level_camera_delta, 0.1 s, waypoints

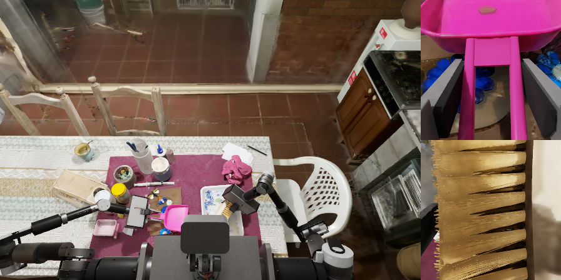R 97 1204 421, -39 92 8, -79 -38 49, 66. L -260 1290 395, 84 55 0, -3 5 -100, 32. Camera 1349, 0 83 56, 100 0 0

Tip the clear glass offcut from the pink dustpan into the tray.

R507501499498501499489 L506498505500497500490
